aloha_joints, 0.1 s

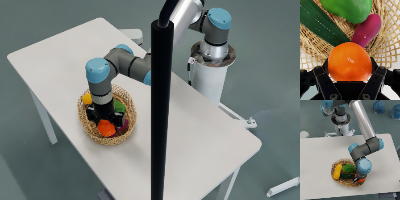R joints 138 -132 -69 -70 90 163, 599 469 65, 0 0 -100, -90 43 0, 74. Camera 572 1229 1012, -13 -67 -73, -98 18 0
[2.408, -2.298, -1.204, -1.220, 1.569, 2.853, 0.84]

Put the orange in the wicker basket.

[2.408, -2.301, -1.207, -1.214, 1.570, 2.853, 0.40]
